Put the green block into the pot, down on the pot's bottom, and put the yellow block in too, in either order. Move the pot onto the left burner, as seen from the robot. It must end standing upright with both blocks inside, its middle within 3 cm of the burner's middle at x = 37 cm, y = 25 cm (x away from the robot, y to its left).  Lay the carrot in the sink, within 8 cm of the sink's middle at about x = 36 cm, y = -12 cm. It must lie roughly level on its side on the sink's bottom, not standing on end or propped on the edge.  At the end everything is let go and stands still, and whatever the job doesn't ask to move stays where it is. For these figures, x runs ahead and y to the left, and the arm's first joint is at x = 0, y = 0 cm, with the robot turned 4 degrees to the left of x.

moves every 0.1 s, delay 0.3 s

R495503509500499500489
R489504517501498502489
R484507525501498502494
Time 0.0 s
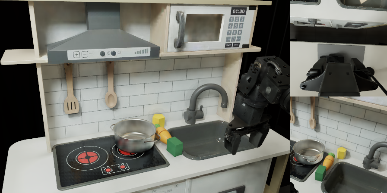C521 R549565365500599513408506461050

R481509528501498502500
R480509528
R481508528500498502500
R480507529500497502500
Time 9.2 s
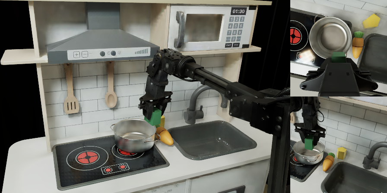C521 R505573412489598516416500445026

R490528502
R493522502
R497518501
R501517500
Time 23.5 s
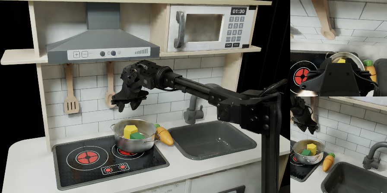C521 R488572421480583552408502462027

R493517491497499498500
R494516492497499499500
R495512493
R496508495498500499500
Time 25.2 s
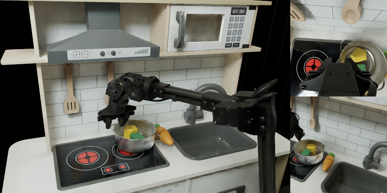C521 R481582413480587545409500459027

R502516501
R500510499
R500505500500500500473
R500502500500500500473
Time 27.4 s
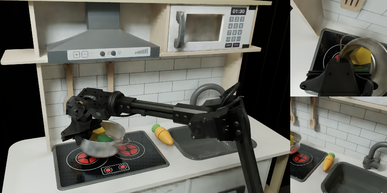C521 R461586398480587545418510444008

R485504488501496498493
R490504492501497499493
R495506496501498499493
R497505498
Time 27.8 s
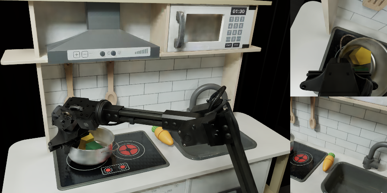C521 R455589394480587546421513440008

R497505498501498499493
R497502498
R498503499
R499504500
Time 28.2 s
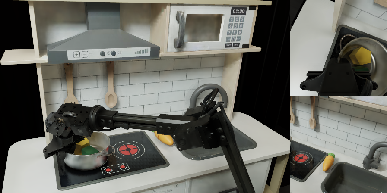C521 R453592392481587546423516439008

R500506499
R500504500
R500503500
R500504500
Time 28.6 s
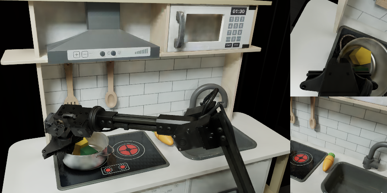C521 R452592392480586547423516438008

R500503500
R500503500
R500503500
R500503500
R500503500
R500503500
R500503500
R500503500
R500503500
R500503500
R500503500
R500502500
hold
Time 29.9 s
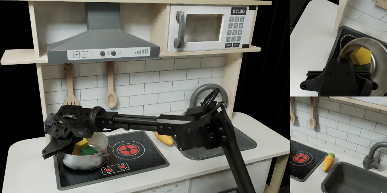C521 R452592392479585548424516437008

R500502500
R500502500
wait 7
R500501500500500500517
R500501500500500500517
R501501500500500499513
R501496500
R500496500
R500495500
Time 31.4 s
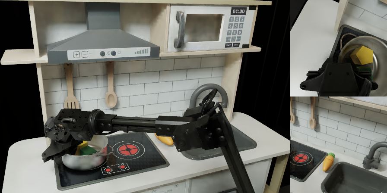C521 R452594392480586547423516438023

R500496500
R501478500
R501460500
R506444503499500500527
R510436505498501501527
R522442511497501502515
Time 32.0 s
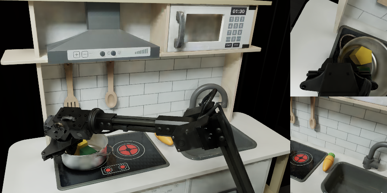C521 R452591392480586547423516439023

R534451517497502502500
R540468521497503501500
R540481520498503502500
R540489518498503501500
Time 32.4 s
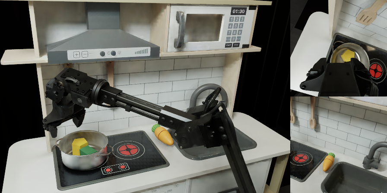C521 R456572394482588544422514439050

R527491512
R525495512499501502500
R529502513
R535504515498501501500
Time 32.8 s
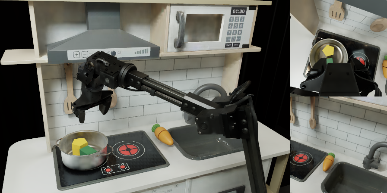C521 R470568402484590541419512443050

R528499512
R528498513499501501500
R531500514499500501500
R536500516499502501500
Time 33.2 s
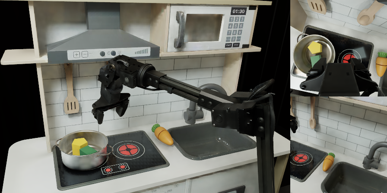C521 R481572406485591538418509444050

R527497512
R526497512499502501500
R530500513
R536501516499501501500
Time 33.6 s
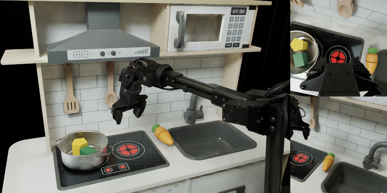C521 R492575412485592535416507446050

R526498512
R525499512499502501500
R529503514499501501500
R530504514499501500500
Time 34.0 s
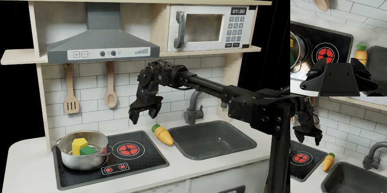C521 R502578417485594532415505448050

R524500510
R517502508500501501500
R514504506
R513505506499500500500
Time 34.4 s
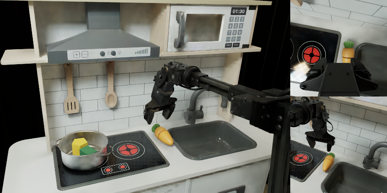C521 R512580421486594530414503449050

R511503505
R508500504
R504501502
R501502501
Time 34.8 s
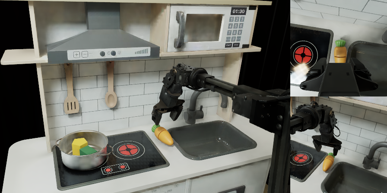C521 R517582423485594530413502451050

R500504501
R500504501
R500503500
R500500500
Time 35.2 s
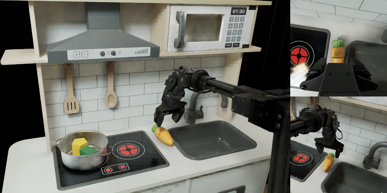C521 R518584424486594530412502452050

R500498500
R500496500
R500496500
R500495500
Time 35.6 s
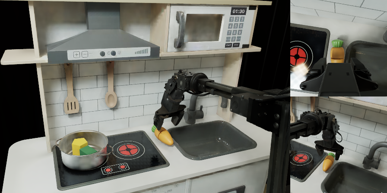C521 R518587425486594530412502452050

R500495500
R500496499
R500496499
R500495500
R500494500
R500495500
R500495500
R500495500
R500495500
R500495500
R501496500
R500497500
R501498499
R501498499
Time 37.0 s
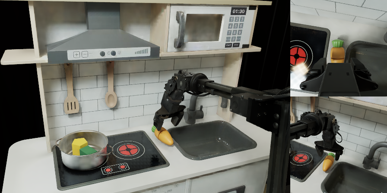C521 R518587425485595529413502451050

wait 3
R495511501
R490524501
R491525501
R494525501
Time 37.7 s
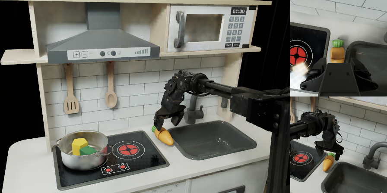C521 R518587425485594530413502450050

R497517502
R500512502
R500507501499501500460
R500503500499501500460
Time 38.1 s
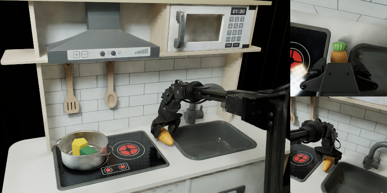C521 R516595426485594530414502450050

R499502499499500500465
R499501499500500500465
R499501500500501500465
R500485498
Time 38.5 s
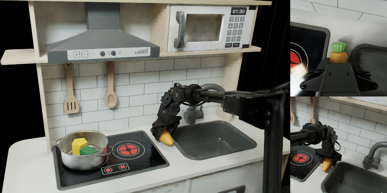C521 R516597426485594530414502450036

R502469496
R514471498
R524478501
R533495504
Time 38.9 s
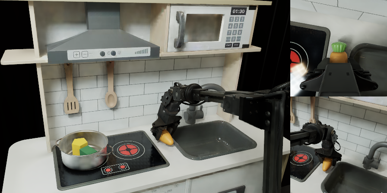C521 R516595426485595528414502450036

R537507506
R537514505
R535515507
R534517507
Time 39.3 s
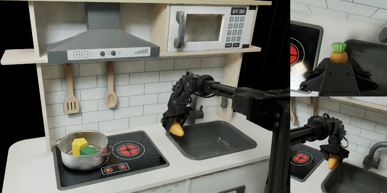C521 R525590426485595528414501449036

R534519507
R521513504
R516516503
R514521503
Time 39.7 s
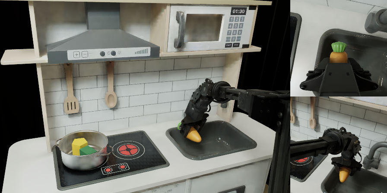C521 R538595428484594529414502449036

R513523501
R513517502
R508514501
R504514501
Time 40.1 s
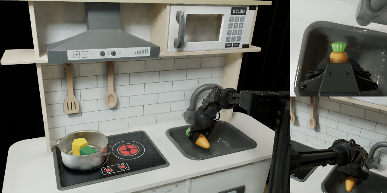C521 R544602429484594530414502450036

R501512500
R501510500
R501508499
R501508500
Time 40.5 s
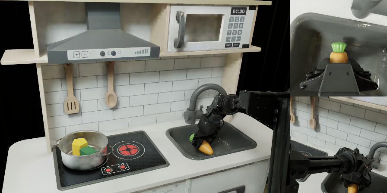C521 R547607430485594529413501450036

R501508500
R500509500
R500507500
R500504500
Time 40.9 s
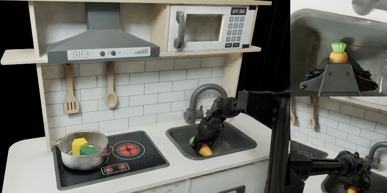C521 R547610430485594529413501450036

R500502499
hold
R500502500
R500502500
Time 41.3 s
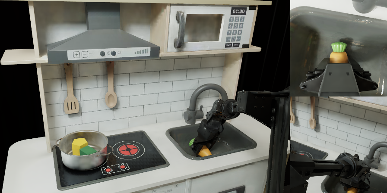C521 R547611430484594530413501450036

R500502499
R500502499
R500502499
R500502500
R500502500
R500502499
R500502499
R500502500
R500502499
R500502499
R500502500
R500502499
R500502499
R500502500
R500502499
R500502499
R500502499
R500502499
R500502500
R500502499
R500502499499500500516
R500502499499500500516
R500503499500500500514
R500502499
R500502499
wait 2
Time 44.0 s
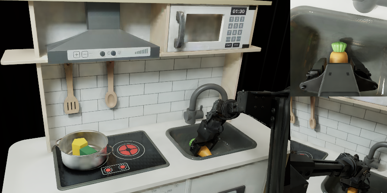C521 R547611430484594529413501450050

R501483500
R500466500
R500453500
R501444501
R502451493
